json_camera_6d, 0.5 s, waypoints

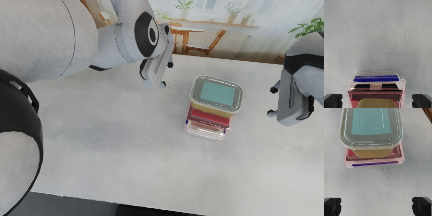R 346 -22 646, -36 35 87, 34 -81 47, 78. L 15 -113 692, 37 56 74, 30 -83 47, 76. Camera 768, 1 -49 -87
{"right": {"position": [0.346, -0.022, 0.646], "rotation": [-0.869, -0.465, -0.170, 0.343, -0.814, 0.469], "gripper": 0.078}, "left": {"position": [0.015, -0.113, 0.692], "rotation": [-0.882, -0.045, 0.470, 0.295, -0.830, 0.474], "gripper": 0.076}}

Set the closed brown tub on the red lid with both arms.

{"right": {"position": [0.347, -0.018, 0.641], "rotation": [-0.872, -0.457, -0.173, 0.336, -0.818, 0.467], "gripper": 0.078}, "left": {"position": [0.015, -0.111, 0.691], "rotation": [-0.883, -0.048, 0.468, 0.295, -0.830, 0.473], "gripper": 0.078}}
